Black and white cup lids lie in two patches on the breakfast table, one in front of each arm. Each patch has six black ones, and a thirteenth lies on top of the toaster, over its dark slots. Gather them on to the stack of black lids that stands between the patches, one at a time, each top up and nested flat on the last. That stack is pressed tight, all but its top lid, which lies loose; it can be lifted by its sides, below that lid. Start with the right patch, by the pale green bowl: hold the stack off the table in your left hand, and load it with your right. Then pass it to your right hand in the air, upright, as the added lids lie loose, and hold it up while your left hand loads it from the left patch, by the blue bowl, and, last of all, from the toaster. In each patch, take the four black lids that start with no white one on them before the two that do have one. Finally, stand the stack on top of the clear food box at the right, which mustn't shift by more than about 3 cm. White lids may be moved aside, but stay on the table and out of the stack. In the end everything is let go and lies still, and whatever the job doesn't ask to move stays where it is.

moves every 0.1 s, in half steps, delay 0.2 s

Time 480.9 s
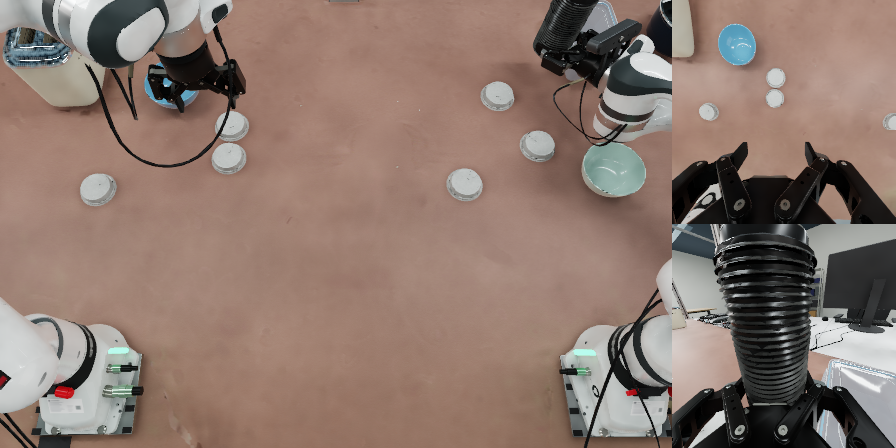C568 R624730467450528582585500552085e702681325 L439685383500600500600500506088e374590287

R578480547504514504490
R563480539506512504490
R565484541506510504490
R563488541506510504490e498514500
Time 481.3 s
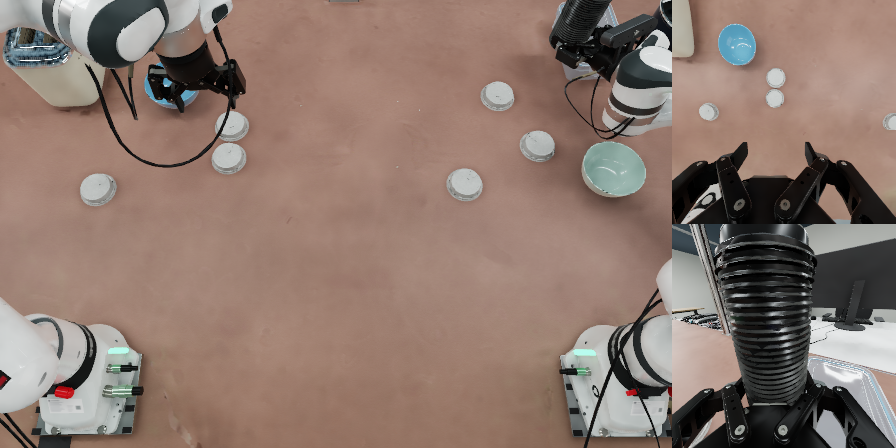C568 R633731471455529585588500547085e702680325 L439685383500600500600500506088e374590287

R563492541506508504490
R555498537504508504490
R546504532504506504490
R534502529504504504490
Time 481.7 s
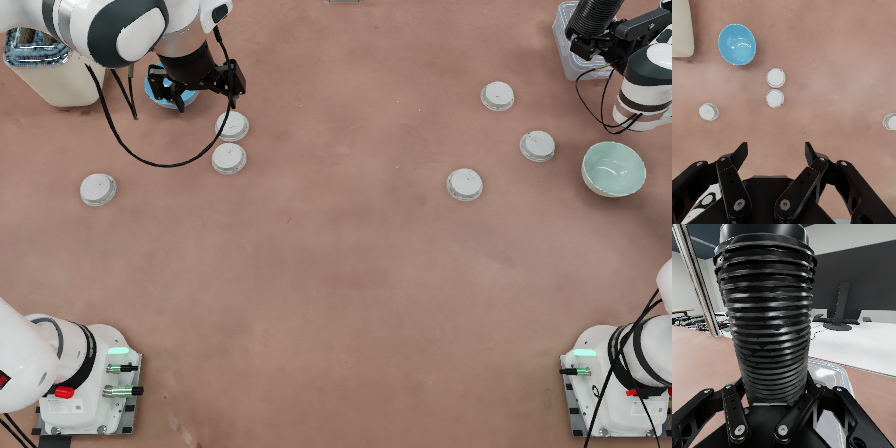C568 R645731477460528587591499542085e702680325 L439685383500600500600500506088e374590287

R524502526506502504490
R518502524506502504490
R512504521506502504490
R510504519506502504490
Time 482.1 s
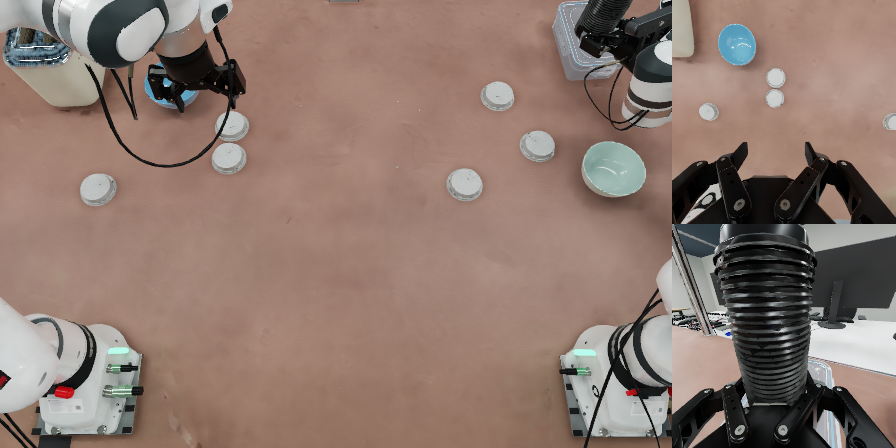C568 R651732480461529588591499541085e702681325 L439685383500600500600500506088e374590287

R508504519506502504490
R508504519506502504490
R509502517506502504490
R503502514506502504490
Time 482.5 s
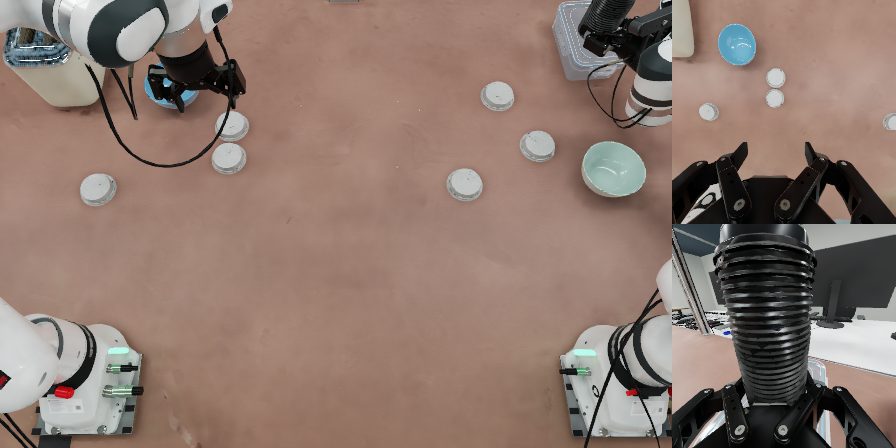C568 R654733481461529587591499541085e702681325 L439685383500600500600500506088e374590287

R499500512506502504490
R495498512508500505490
R493498511508500505490
R493498509507502507490
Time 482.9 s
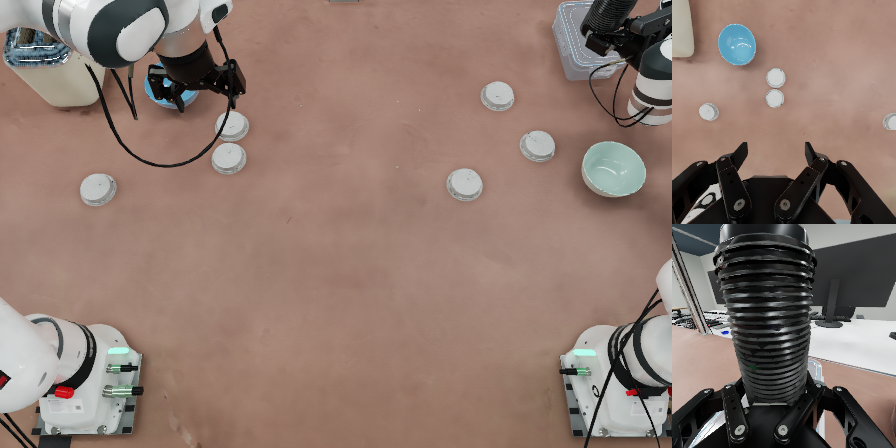C568 R655734482462530588591499540085e702682325 L439685383500600500600500506088e374590287

R495496510505502506490
R495496510505502506490
R497496508504502504490
R498496504
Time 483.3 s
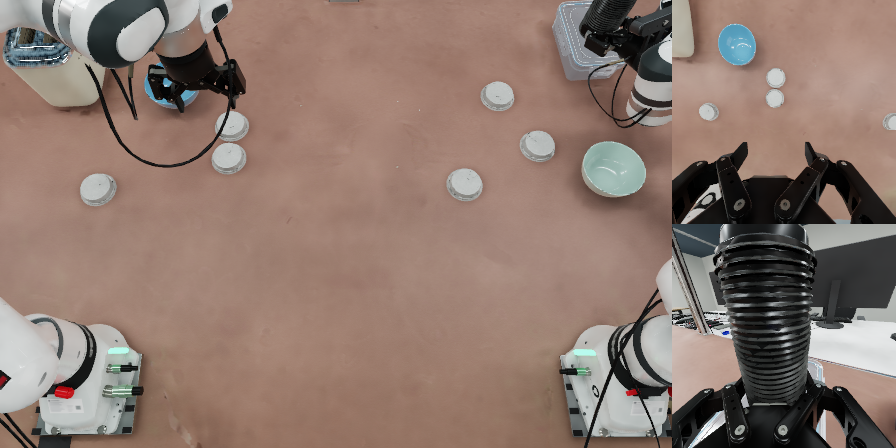C568 R655734483461528588591499541085e702684325 L439685383500600500600500506088e374590287

hold
hold
hold
hold
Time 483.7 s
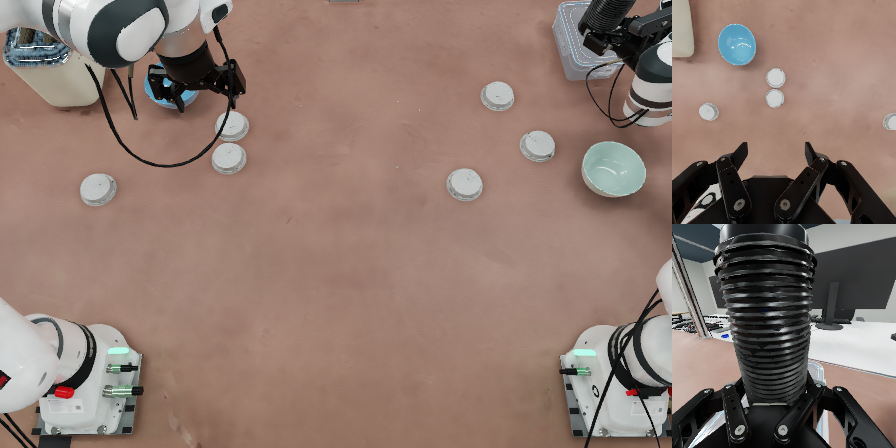C568 R654734483461526588592500540085e701687325 L439685383500600500600500506088e374590287

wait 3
R500504498
R500508498
R500510498
R500514498
R500514498
R500514498
R500512498
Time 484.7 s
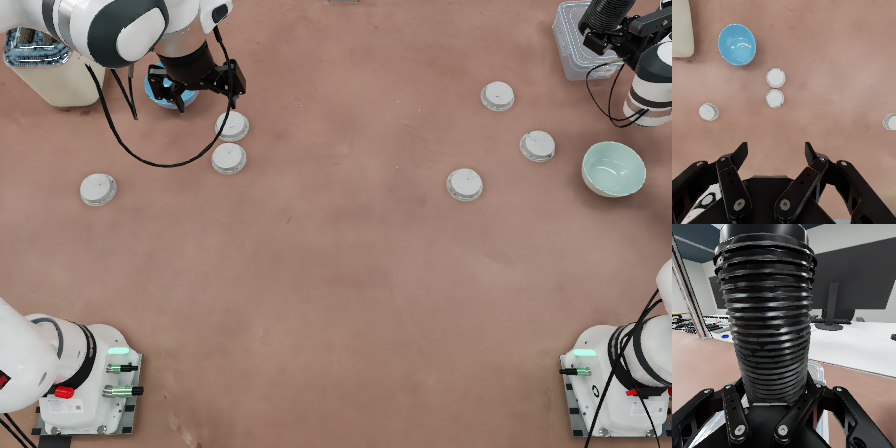C568 R654734483461526588592500540085e701687325 L439685383500600500600500506088e374590287

R500510500
R500508498500500500514
R500508498500500500505
R500506494500500500505
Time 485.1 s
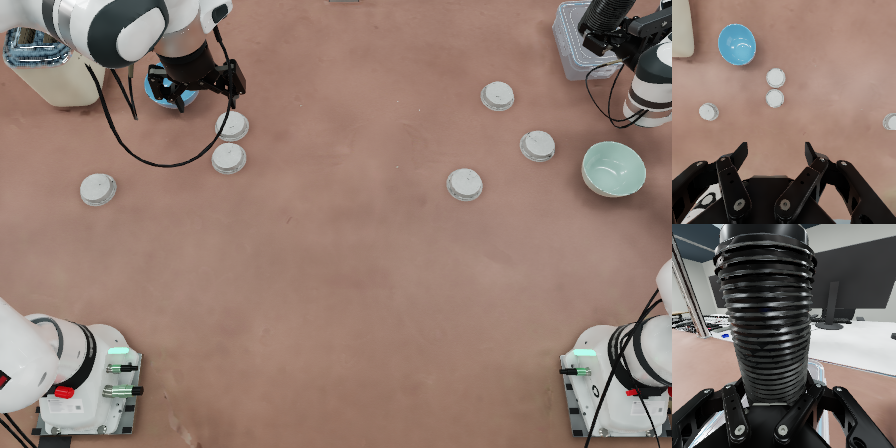C568 R654734483461526588592500540085e701687325 L439685383500600500600500506088e374590287

R499504492
R499502484
R500500478
R503498468
